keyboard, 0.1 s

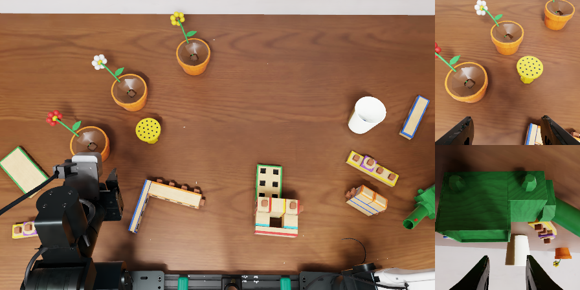R 559 809 142, -37 71 61, -86 -1 -51, 25. L -222 675 183, -1 57 82, 100 -1 2, 47. Camera 901, 0 94 34, 100 0 0

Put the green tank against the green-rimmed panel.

R> a1 f4 w3 l1
